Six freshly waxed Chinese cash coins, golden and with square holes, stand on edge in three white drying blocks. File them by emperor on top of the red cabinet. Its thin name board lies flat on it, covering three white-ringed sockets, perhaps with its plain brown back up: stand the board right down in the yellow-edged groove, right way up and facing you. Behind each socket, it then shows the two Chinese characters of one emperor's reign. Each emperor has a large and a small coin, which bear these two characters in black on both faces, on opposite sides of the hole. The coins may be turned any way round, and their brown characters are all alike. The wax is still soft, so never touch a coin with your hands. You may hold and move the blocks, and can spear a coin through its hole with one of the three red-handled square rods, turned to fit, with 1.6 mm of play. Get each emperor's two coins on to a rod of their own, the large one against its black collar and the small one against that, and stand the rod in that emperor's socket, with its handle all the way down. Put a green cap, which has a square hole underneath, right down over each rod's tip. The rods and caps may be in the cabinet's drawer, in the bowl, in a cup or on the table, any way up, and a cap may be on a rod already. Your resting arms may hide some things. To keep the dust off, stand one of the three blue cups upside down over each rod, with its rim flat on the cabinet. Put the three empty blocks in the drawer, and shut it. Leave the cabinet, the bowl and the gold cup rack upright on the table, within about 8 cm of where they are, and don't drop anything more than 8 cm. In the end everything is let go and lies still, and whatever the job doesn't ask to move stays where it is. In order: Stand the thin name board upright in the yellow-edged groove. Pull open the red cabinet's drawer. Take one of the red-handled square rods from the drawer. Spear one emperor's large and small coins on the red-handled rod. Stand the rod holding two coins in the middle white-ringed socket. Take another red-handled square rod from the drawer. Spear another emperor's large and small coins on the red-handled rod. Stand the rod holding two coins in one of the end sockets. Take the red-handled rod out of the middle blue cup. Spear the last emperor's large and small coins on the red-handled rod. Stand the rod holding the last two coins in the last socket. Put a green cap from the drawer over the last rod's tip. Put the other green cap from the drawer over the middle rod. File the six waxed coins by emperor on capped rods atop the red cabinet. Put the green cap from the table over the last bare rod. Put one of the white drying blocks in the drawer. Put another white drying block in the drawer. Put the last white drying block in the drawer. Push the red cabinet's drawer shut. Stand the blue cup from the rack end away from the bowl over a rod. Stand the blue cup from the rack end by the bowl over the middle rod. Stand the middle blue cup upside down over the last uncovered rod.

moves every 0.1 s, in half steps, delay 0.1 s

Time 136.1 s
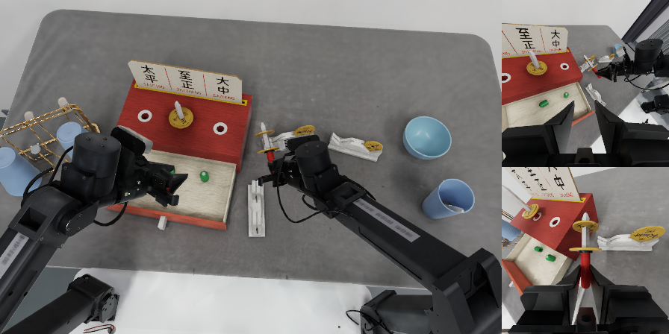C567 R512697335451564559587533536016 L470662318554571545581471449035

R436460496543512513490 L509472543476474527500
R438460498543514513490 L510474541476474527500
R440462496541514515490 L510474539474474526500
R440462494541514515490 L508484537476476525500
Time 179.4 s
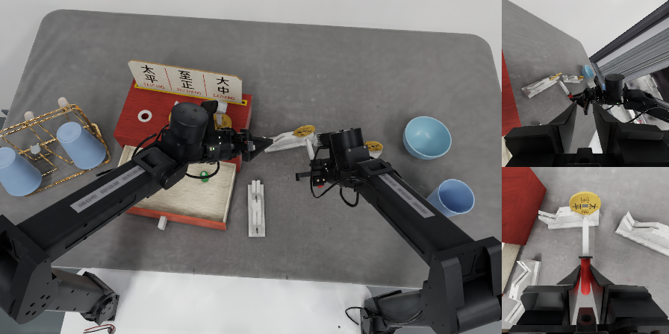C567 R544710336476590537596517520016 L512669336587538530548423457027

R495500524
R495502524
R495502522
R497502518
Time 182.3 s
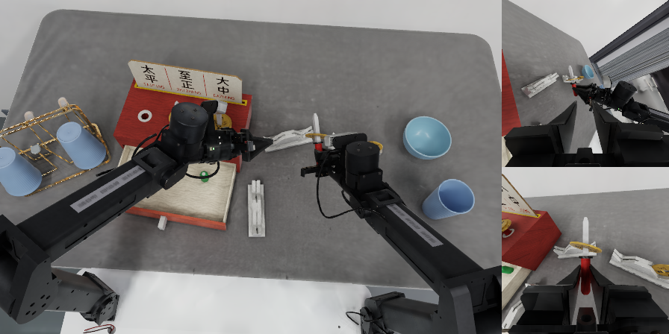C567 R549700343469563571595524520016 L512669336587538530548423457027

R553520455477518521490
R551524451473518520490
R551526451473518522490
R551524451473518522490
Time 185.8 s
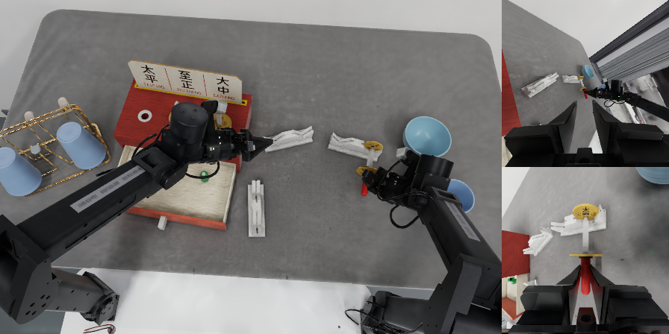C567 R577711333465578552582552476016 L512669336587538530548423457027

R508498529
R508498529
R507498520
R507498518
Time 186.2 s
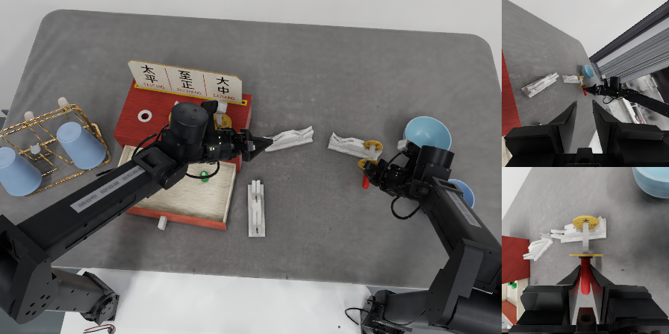C567 R578711337465578551582552476016 L512669336587538530548423457027

R507498518
R507498518
R507498516
R505498516
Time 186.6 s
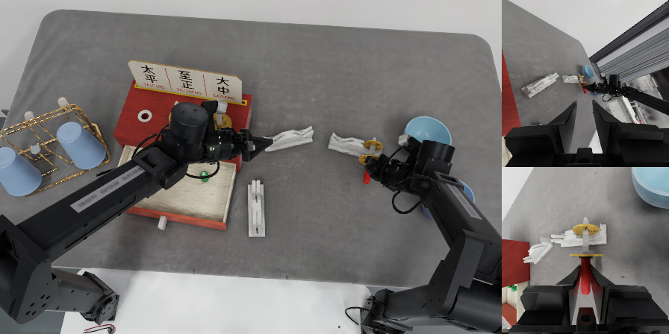C567 R579711340466578551582552476016 L512669336587538530548423457027

R505498516
R503500510
R504500506
R502498504
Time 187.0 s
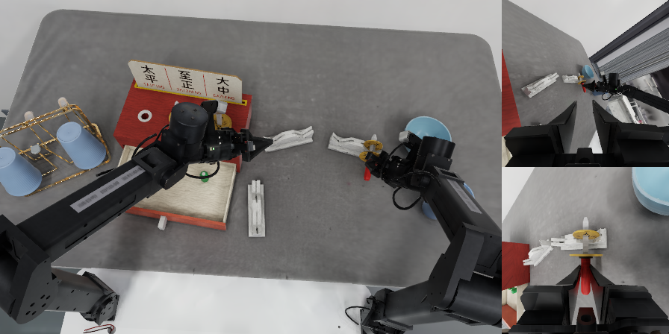C567 R579711342466578552582552476016 L512669336587538530548423457027

hold
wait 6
R502476500508500498490 L480490499505510512509
R502450498514500497490 L460480500509522525509
R497440488524500493490 L448474497512528531505
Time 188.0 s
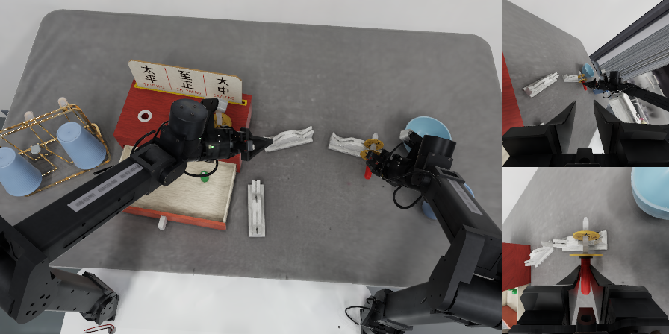C567 R580706342467577555583552478016 L509666337587542527550428452035

R489450475529500492490 L446480491510530533500
R469466478528498494490 L447484489510532533500
R455472487530496494490 L445488489508532533500
R442476494528494494490 L445488489508532533500
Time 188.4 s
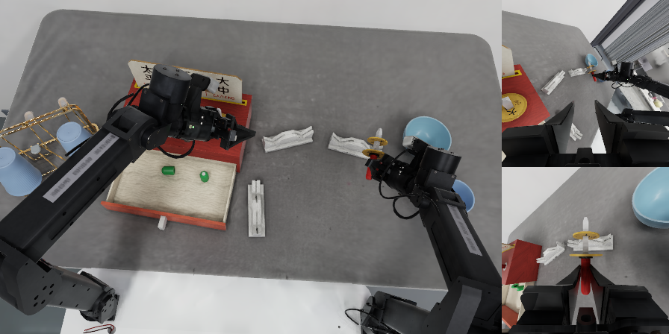C567 R572699337469566568586551490016 L498659337580559514552444436035

R438476498526496494490 L445486487508532533500
R436476500526496496490 L453490487506530530500
R438476498526496496490 L457494487506528528500
R440476498526498496490 L489520489503518520500
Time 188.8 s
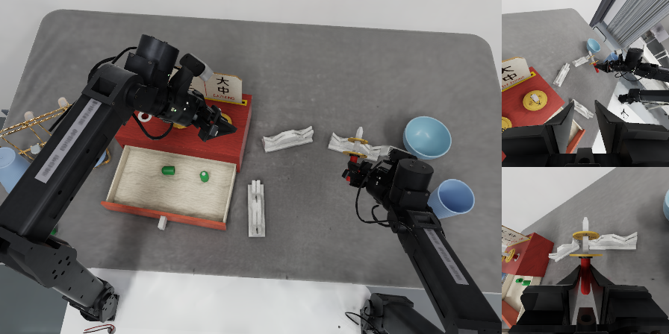C567 R561697336468558575587549500016 L491655337571570505549456425035

R440474498526498496490 L517542491499510512500
R440474498526498498490 L520534495498504506500
R440474498528498498490 L508516500
R438474498528498496490 L498504500
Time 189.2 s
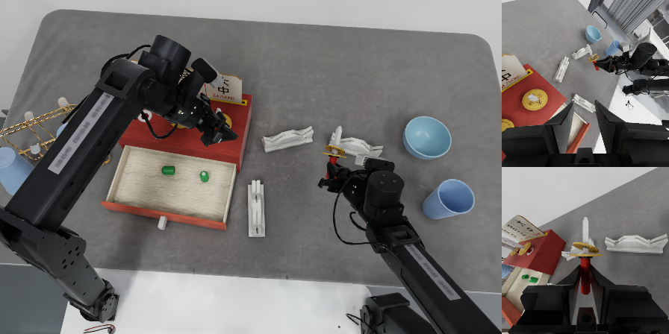C567 R547694334465548580588546511016 L494660336568573502547459422035

R440470498528500496490 L498504500
R440470498528500498490 L498504498
R442472498528500498490 L498504498
R442472498528500498490 L498504498
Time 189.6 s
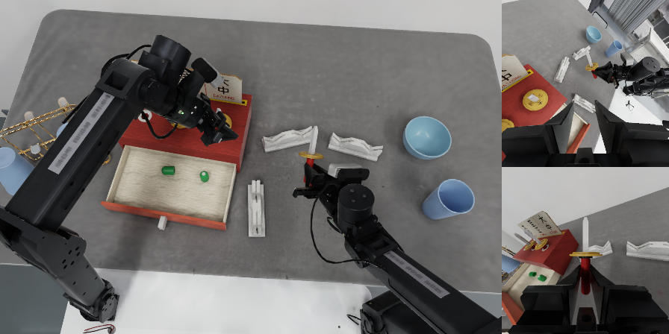C567 R532691332462536585589540523016 L494661336568573502548458423035

R440470498528500498490
R442470496528498498490
R442470496528498498490
R440468496528498498490
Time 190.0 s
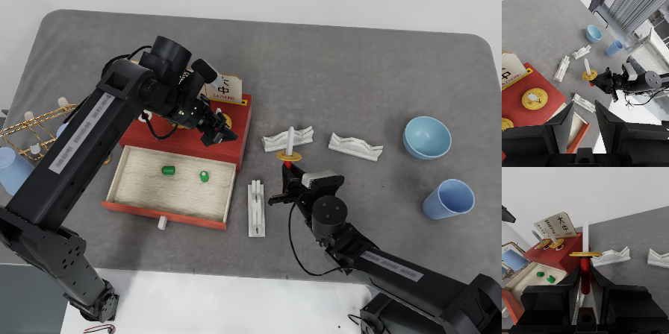C567 R519689331459525588589533532016 L494661336568574502548458423035

R440466496528500500490
R466472500520502501490
R472474498518502501490
R470478498518502499490
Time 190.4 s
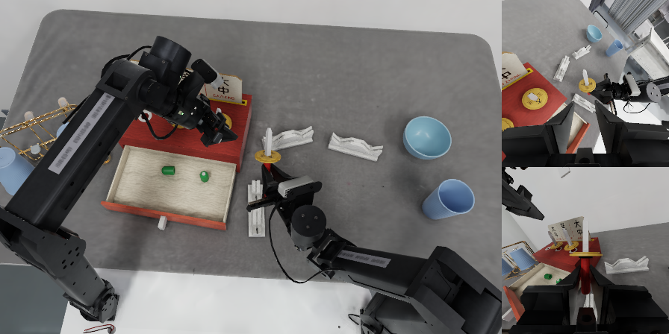C567 R510685330458515590589528537016 L494661336568574502548458423035

R464480496518498499490
R482482499512500501490
R488482499510502501490
R486486499510502501490
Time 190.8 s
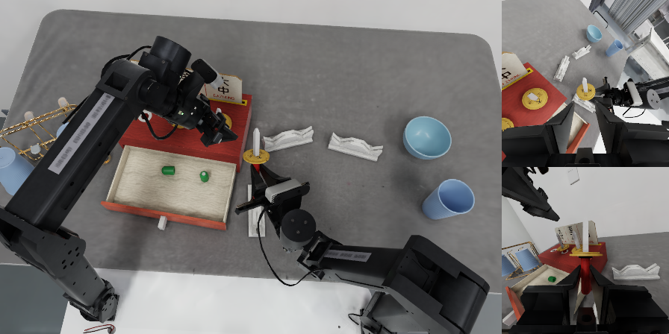C567 R505684329457510590588525540016 L494661336568574502548458423035

R484488499510500501490
R488488499508500500490
R488488499508502500490
R488490499508502500490
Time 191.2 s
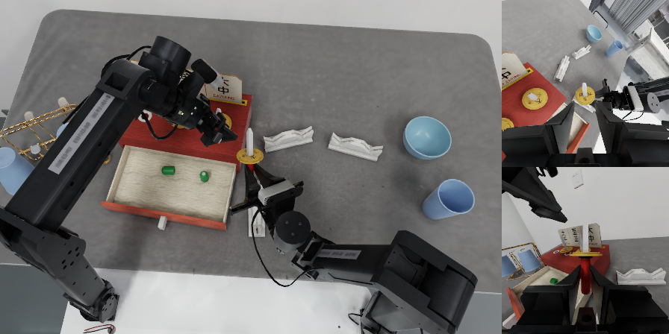C567 R501683329455506589588522542016 L494661336568574502548458423035

R490492499508500500490
R494490500506500500490
R498492498
R502494500
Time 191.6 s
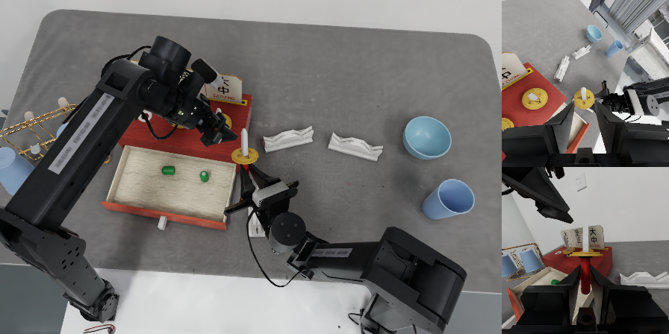C567 R499682329455504589588521544016 L494661336568574502548458423035

R504496500
R504496500
R504496500
R504496500
hold
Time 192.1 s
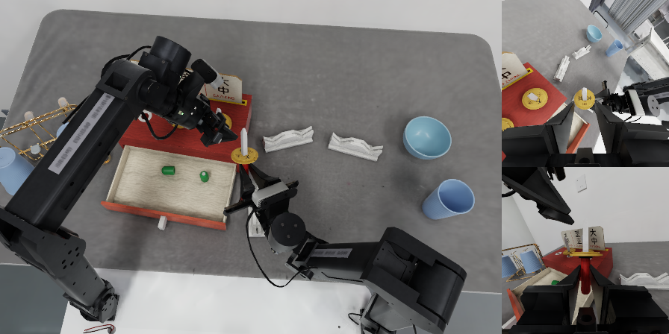C567 R500681329456503590588521543016 L494661336568574502548458423035

hold
hold
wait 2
L512512501
L522522501500496500500
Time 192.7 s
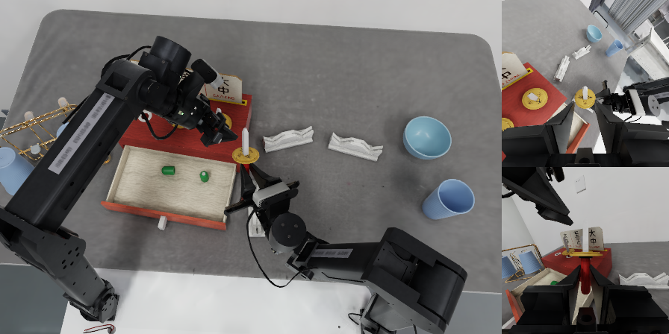C567 R500681329456503590588521543016 L494661336568574502548458423035

L524524501
L516512503
L514508505
L514510503
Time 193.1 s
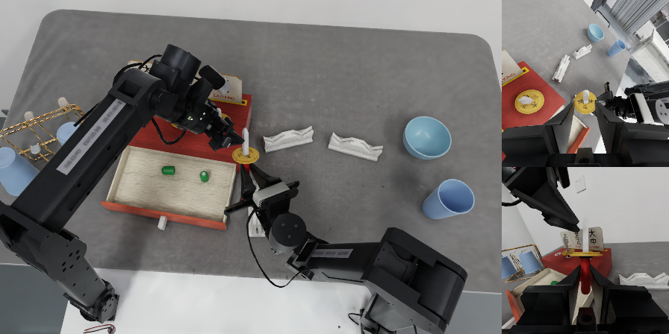C567 R500681329456503590588521543016 L497665336567574503550458424035

L514512501
L512512503
L512512503
L512512503
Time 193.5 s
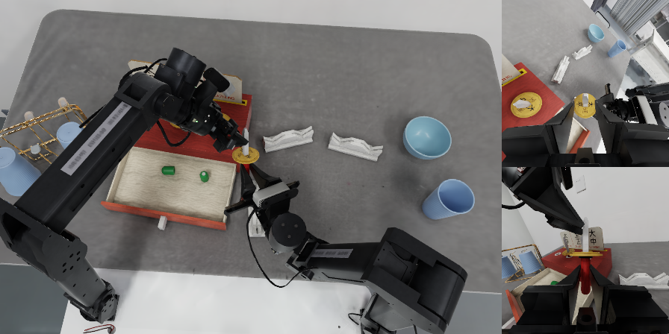C567 R500681329456503590588521543016 L499667336568574504549458424035

L512514503
L508512504498498500464
L506508504498498500464
L504504502500500500479
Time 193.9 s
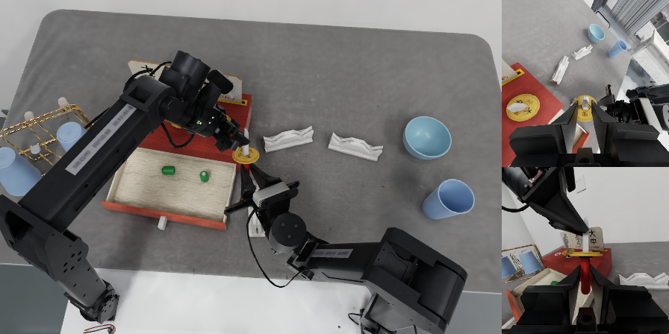C567 R500681329456503590588521543016 L500668336568573503550458424010

L502504504500500500491
L502506504500500500491
L502504504500500500491
L502504502
hold
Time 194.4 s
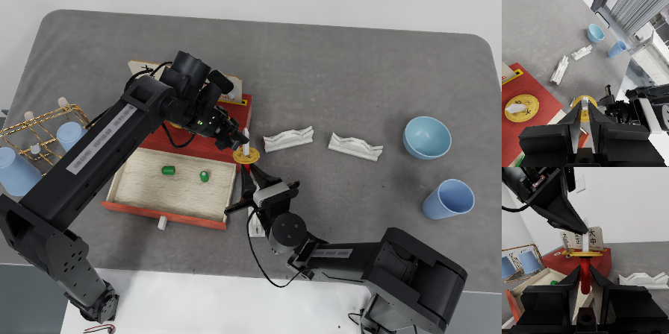C567 R500682329456504590588520542016 L501668336568573503549457424010

L500502504
hold
hold
hold
R496498500
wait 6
R498498498502500500518
R498498498502500500518
R500500498500500500514
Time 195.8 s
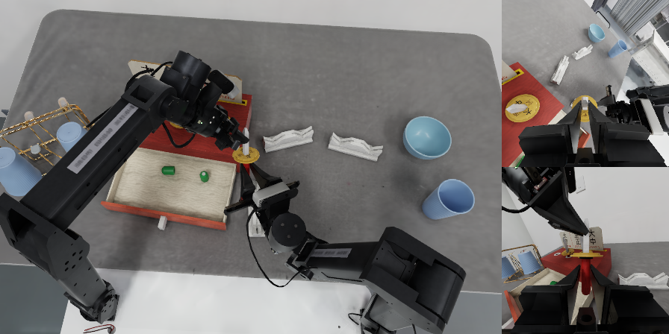C567 R499679329455500590587522544030 L500669337567575505551459425010

R506518502494502496500 L504494492
R508518502494502496500 L502494492
R506516502496502496500 L502494492
R504510500 L502494494
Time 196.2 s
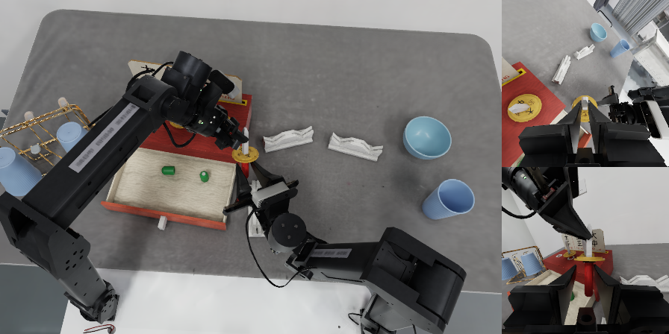C567 R500680329456502590588520543032 L501669337567574504550458424010

R504506500 L500496496
R504504500 L500496496
R513502477
R525500451
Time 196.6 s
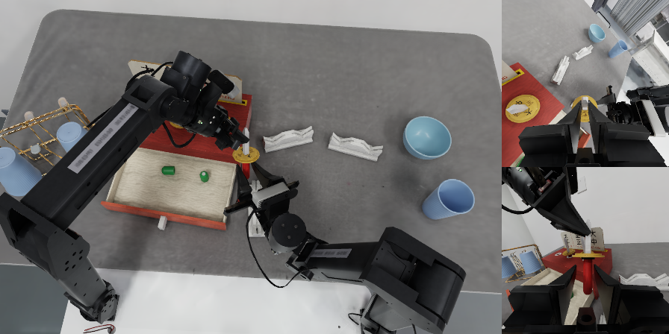C567 R500682327455503589588520543032 L501668337568573504550458424010

R530496438 L475490511504498502491
R532494438 L453478521510498503491
R520494465 L438468532516498503491
R507494488 L438464532518498501491
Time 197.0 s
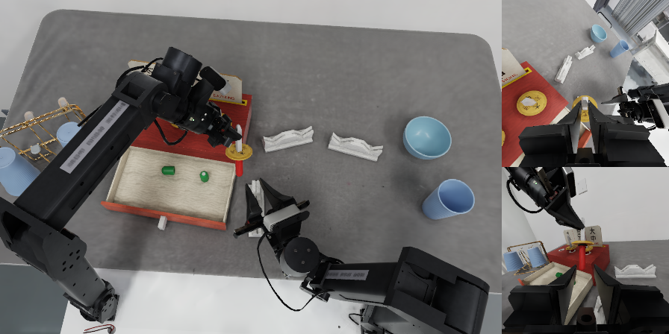C567 R506681317456503590588520543032 L492665340567574509552462423010

R500496498 L440470528518500503491
R500496498 L440472528516500503491
R500496500 L438476530516500503491
L436480530516500501491
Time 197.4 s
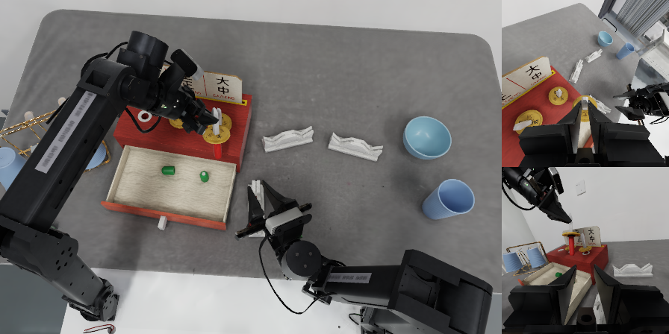C567 R506681316456503590588520542032 L480660346566573517554470421010

L436484530518500501491
L438484530518500501491
L438486530518500503491
L436488532518500503491
